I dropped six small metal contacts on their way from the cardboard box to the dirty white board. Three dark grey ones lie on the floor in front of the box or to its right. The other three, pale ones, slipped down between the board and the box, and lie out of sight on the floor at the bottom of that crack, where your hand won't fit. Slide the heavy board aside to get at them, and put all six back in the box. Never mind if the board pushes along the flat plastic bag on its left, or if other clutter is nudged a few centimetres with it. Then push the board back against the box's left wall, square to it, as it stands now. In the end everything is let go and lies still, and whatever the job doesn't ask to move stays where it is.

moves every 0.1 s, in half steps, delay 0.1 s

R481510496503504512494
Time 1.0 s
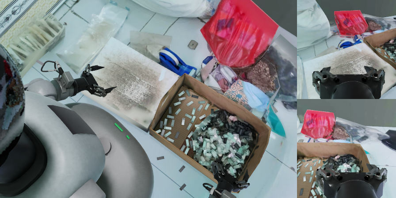C574 R578778269548559565581497442097e456729189 L463781355568560541551500414097e337701283

R464518494508508523494
R436532489511514538486
R418540485514520548488e470484485
R401550480510522549479e502436388
R390562477503520547484
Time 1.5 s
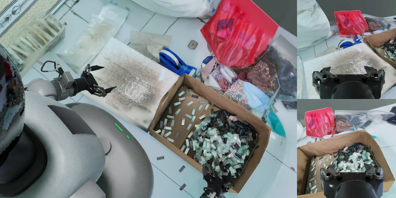C574 R564785268538565566570527434081e452727187 L463781355568560541551500414097e337701283

R379586473486510538475e528418378
R375602476476504528482e511448434
R394604486465490508475
R416604491457480494483
R437594496460478489481
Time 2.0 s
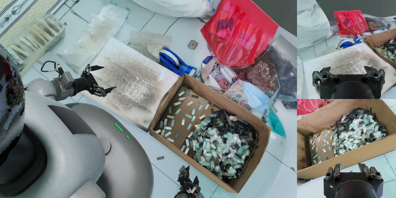C574 R538809261527584546562522424043e457714167 L463781355568560541551500414097e337701283

R451582501466476488488e549508497
R466560502475480491489e555504491
R475544498480484494494
R489528496487490497500
R492518500493494498500e533498492
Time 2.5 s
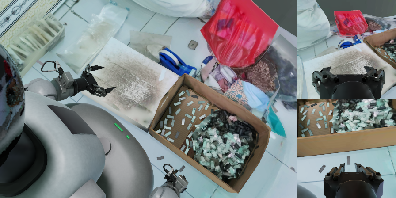C574 R530823261528590532573502432028e464716167 L463781355568560541551500414097e337701283

R498508499e528494489
R499504496
hold
hold
hold
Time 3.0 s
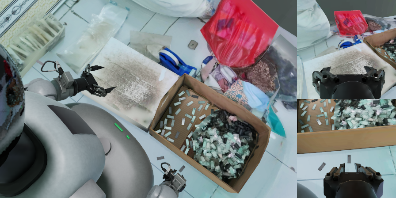C574 R530824261528591531574500433028e468717168 L463781355568560541551500414097e337701283

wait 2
R508526508
R516550517500504500500
R515564521
R511568522500504502500e536530537
R508550515e540516521
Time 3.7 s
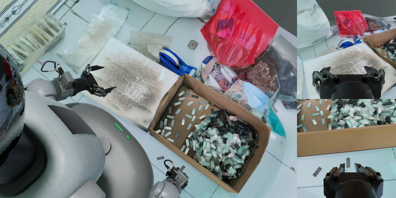C574 R534835265530590531572500431028e471721172 L463781355568560541551500414097e337701283

R503530503
R500516498
R498510500
R494510501e522496497
R492510500e527494494
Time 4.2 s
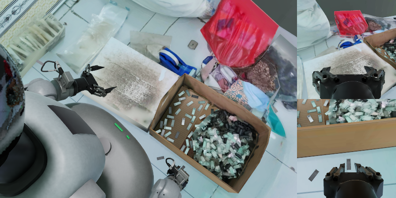C574 R535839266530590531572500430028e476723175 L463781355568560541551500414097e337701283

R490510492499498502482
R489510490497498503482
R488510493499500502482
R485510495499500502491
R487498497499500502494e524490490
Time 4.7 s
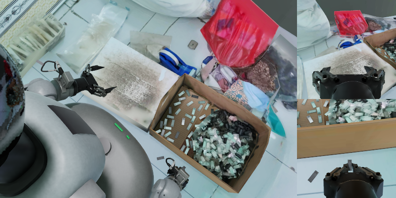C574 R536839265531590531572500431011e479722173 L463781355568560541551500414097e337701283

R491488498499500502495e532486486
R495484497498496500495
R500482500
R496490501
R498496499e511494495
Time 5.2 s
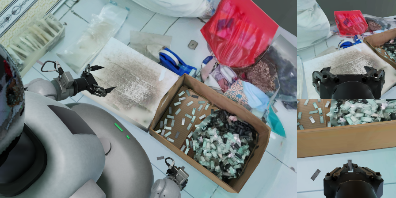C574 R534837265530591530572500431011e483720171 L463781355568560541551500414097e337701283

Re512496497
hold
hold
hold
R498470499
R499440494499500502490
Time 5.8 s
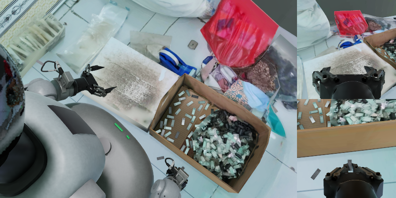C574 R534836265529591530572500431011e484718170 L463781355568560541551500414097e337701283

R502406491
R508386492e532446451
R505378495500500500490e540444453
R507378496498496500490
R508386525498498500490
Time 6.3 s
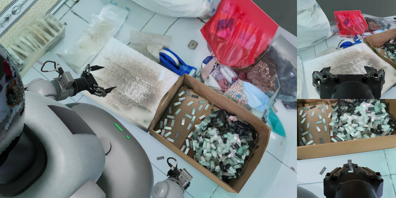C574 R533810262526592528572501431011e492709163 L463781355568560541551500414097e337701283

R514394548498500500490e613464508
R514428583e623496549
R513462598496494501490
R505506606497496503490
R506532612499498502490e555556608
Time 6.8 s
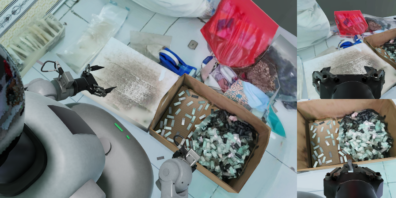C574 R538794281526593526572499430011e511709172 L463781355568560541551500414097e337701283

R498568593497498505490e538550600
R500586576497498505490
R494608551496500507490
R496614542497500505490
R497614530497500503490e515520564
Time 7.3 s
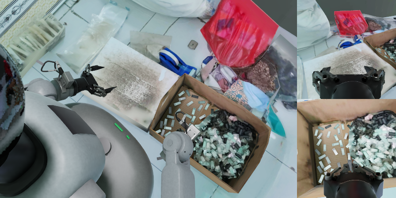C574 R540812298524594525572500431011e517719191 L463781355568560541551500414097e337701283

R493612524495500505490e520514565
R498590517
R495572512
R493544512e516500531
R494526508e524492525
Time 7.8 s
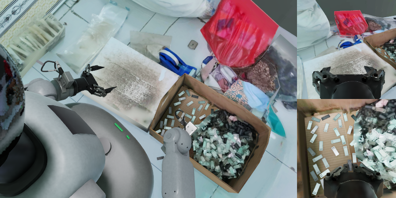C574 R539835303521595523572500430011e519723204 L463781355568560541551500414097e337701283

R497510505
R499508496
R500502498
hold
hold
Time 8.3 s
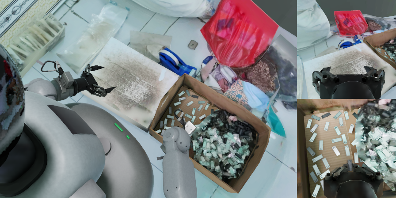C574 R539836304522595523572500431011e522722206 L463781355568560541551500414097e337701283

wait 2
R498500500500500500514
R498500500500500500514
R499470494500500500512
R497440486e530470472
R500398482503502497500e540454451
R502370475503500495500
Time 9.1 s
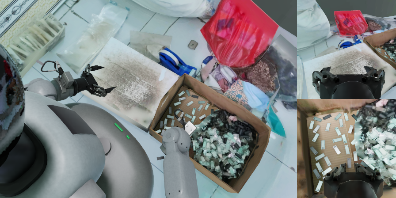C574 R539825301522595522571500430024e525717201 L463781355568560541551500414097e337701283

R494360466503500497500
R498360466505500497500
R493378438505500495500
R490392414505502495500e523404406
R484438382503502495500e512388396
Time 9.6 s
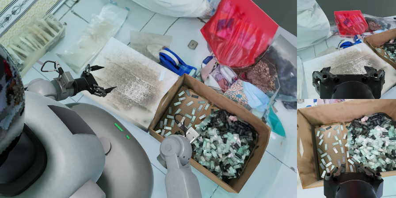C574 R536797291524594525571501429024e530704185 L463781355568560541551500414097e337701283

R484474364
R476526356500500498500
R482552364501502496500
R481588377
R485608393497500497500
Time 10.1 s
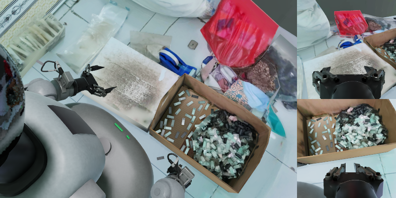C574 R531800259528592529570501428024e529682165 L463781355568560541551500414097e337701283

R490608414
R485606428500502500500
R489580453e472536494
R491562463e474530496
R501534485
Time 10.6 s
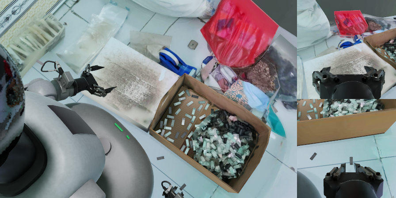C574 R529821243529591529570500428024e525684163 L463781355568560541551500414097e337701283

R502520493
R498508499
R498504500
R499502502
hold
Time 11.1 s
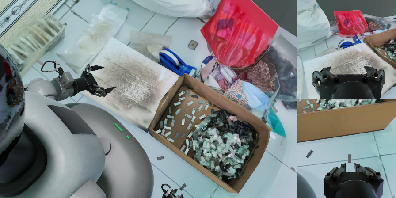C574 R529824241530591529569500428024e523687163 L463781355568560541551500414097e337701283

R497502503
R497502503
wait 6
R512524507500502498500
R522550515
R528564522
R530566522
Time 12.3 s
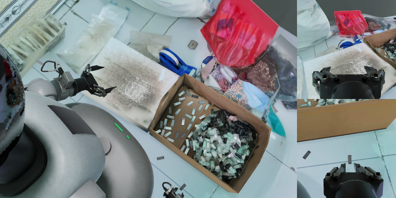C574 R532832244530591529569500427024e522692165 L463781355568560541551500414097e337701283

R522546515
R513526511
R506514507
R503510503
R498508500
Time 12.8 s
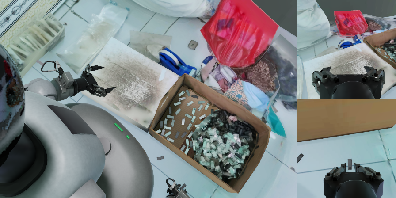C574 R535839246531591529569500427024e520699169 L463781355568560541551500414097e337701283

R500500500
R500500500
R508496498
R510494500
R510494500
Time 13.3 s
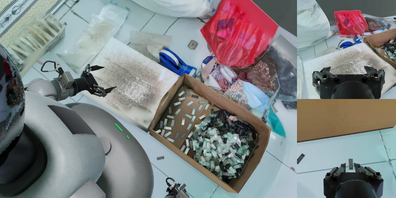C574 R534839247530591529569500427024e520699169 L463781355568560541551500414097e337701283

R507502496
R509506494
R505508495501500498486
R499508496500500498486
R493508496498500500484
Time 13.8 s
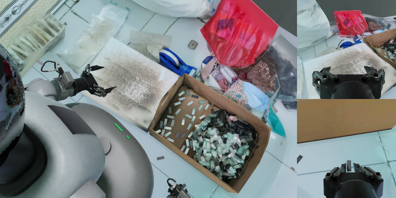C574 R536839246532590529569500427017e520699169 L463781355568560541551500414097e337701283

R489508498499500502491
R493496498500500502495
R495486497500500502495
R495482497499500502495
R503482495
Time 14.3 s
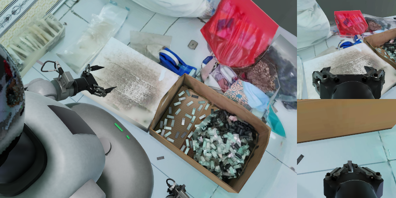C574 R535838246531591529568500427011e520698168 L463781355568560541551500414097e337701283

R503488497
R505494497
R505498497
R505498497
R505498497
R504498499
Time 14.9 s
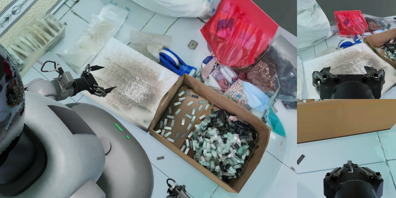C574 R535836246531591529568500427011e521697168 L463781355568560541551500414097e337701283

hold
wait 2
R501472512
R500446525
R500416543500498502490
R498400550
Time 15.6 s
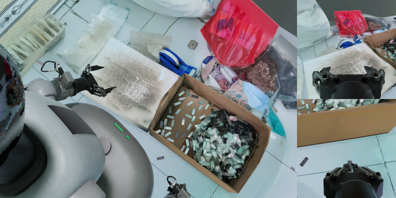C574 R535828249530591527568499427011e523693166 L463781355568560541551500414097e337701283

R501390557500500502490
R497392556
R497398566500498502490e503490497
R497404573e499508504
R498418593502500501490
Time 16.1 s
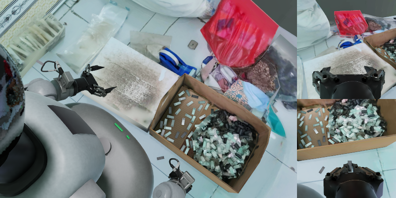C574 R535805260528593525569499427011e526689166 L463781355568560541551500414097e337701283

R493432607
R489460620503500503490
R487480625
R488512624501500504490
R487534618e506576610
